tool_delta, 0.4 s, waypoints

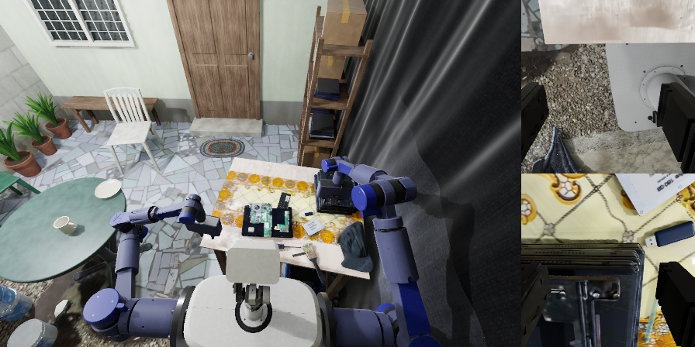R 342 943 650, 1 100 -1, -99 1 11, 44. L -246 955 478, 0 100 0, 98 0 -21, 47. Camera 1096, 0 74 67, 100 0 0

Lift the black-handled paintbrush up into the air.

R659542527500500482501 L500500500500500500499
